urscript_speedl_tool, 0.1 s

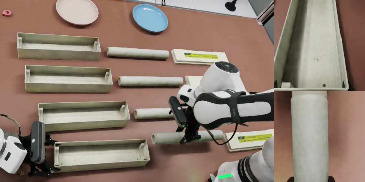R 449 815 372, 4 97 -23, -18 23 95, 42. L 14 867 264, 75 64 12, 16 0 -99, 81. Camera 892, 27 80 53, 95 -32 0

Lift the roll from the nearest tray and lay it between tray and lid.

speedl(in_tool([-0.002, 0.011, 0.041, 0.00, 0.00, 0.00]), a=5) # right
rq_move(248) # right
speedl(in_tool([0.000, 0.000, 0.000, 0.00, 0.00, 0.00]), a=5) # left
rq_move(140) # left
